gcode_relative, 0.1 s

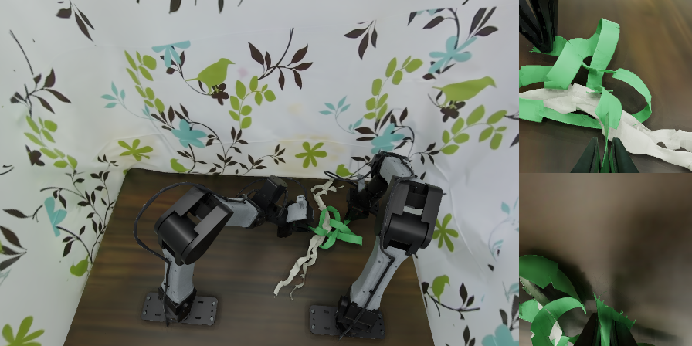R 307 -261 35, -22 31 -93, -27 -93 -25, 9. L 248 -122 60, -8 -87 -49, -100 7 5, 10. Camera -110 17 898, 55 2 -84, 7 -100 2

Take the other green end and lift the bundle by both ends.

T1 G91 G1 X-3.7 Y0.2 Z1.4 A1.8 B-1.5 C0.7 S0.0
T2 G91 G1 X-1.2 Y11.1 Z1.4 A0.3 B0.9 C1.9 S0.0
